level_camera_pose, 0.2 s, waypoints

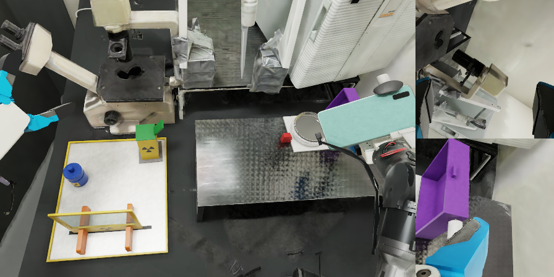R 398 558 367, 29 62 73, 90 -44 2, 75. L -315 474 416, 23 16 96, -48 -84 25, 125. Camera 856, 5 86 51, 100 -6 0
R600639342529562573590456502075 L421619354523516596452416525125

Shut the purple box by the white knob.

R604641342531562572584447509061 L421619354523516596452416526125
